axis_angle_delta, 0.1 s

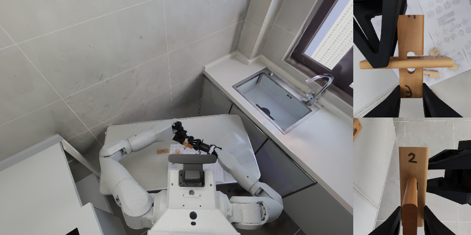R 516 -20 171, 40 92 -1, 2 0 100, 27. L 511 36 180, -11 -21 -97, -87 49 -1, 27. Camera -110 38 1445, 55 3 -83, 2 -100 -2

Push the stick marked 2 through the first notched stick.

right position: -0.3 0.0 0.0; rotation: 0.10 0.38 0.92 1.1; gripper: 1.7
left position: 0.2 0.3 0.0; rotation: 0.45 -0.63 0.64 1.0; gripper: 0.0
